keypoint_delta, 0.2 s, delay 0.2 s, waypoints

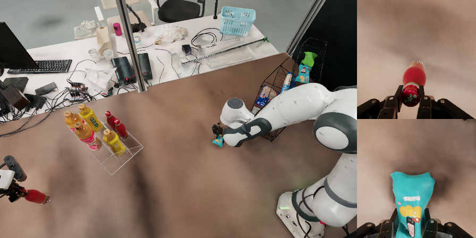R 251 1031 504, -1 100 -2, 82 0 -58, 40. L -680 874 173, 0 100 -1, 73 -1 -69, 27. Camera 1047, 0 85 53, 100 0 0

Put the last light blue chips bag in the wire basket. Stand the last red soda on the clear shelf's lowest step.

R500480498532500481468500527 L510480498481500522519500486
